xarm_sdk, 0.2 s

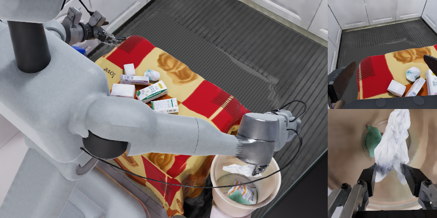R 418 -469 466, -14 0 -99, 76 64 -11, 46. L 425 210 769, 81 -13 -57, -15 -99 1, 100. Camera -207 -530 1810, 39 32 -86, 63 -78 0
right.set_servo_cartesian([417.7, -469.4, 466.3, -173.7, -5.0, 129.9])
right.set_gripper_position(385)
left.set_servo_cartesian([424.8, 210.3, 768.5, 178.9, -55.1, -7.5])
left.set_gripper_position(850)

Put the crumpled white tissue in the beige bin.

right.set_servo_cartesian([412.4, -476.9, 430.6, -175.2, -3.5, 128.5])
right.set_gripper_position(292)
